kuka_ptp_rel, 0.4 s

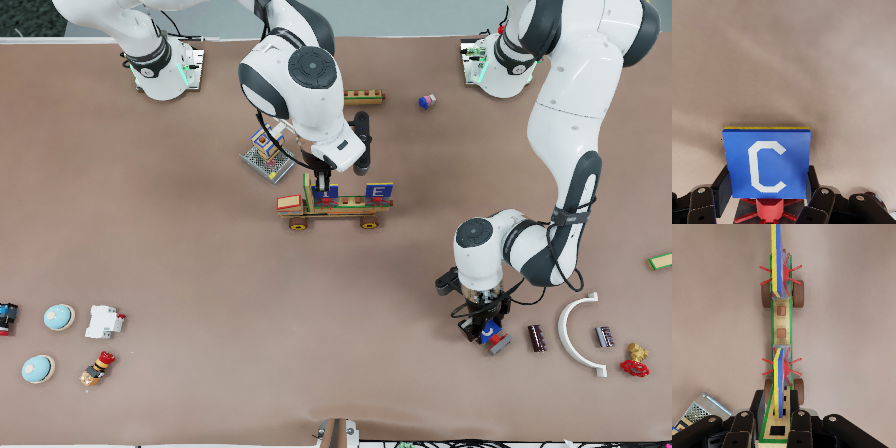R joints 31 28 21 -87 -10 113 -37, 454 -9 234, -1 0 -100, 100 3 -1, 24. L joints -15 49 0 -88 56 150 84, 763 389 17, 44 31 -84, -57 82 0, 61. Camera 861 37 1038, -35 -2 -94, -1 100 -2

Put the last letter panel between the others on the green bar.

R: GRIP(23.8)
L: PTP_REL {A1 0.01, A2 0.07, A3 -0.01, A4 0.09, A5 0.09, A6 -0.04, A7 0.13}
L: GRIP(20.2)
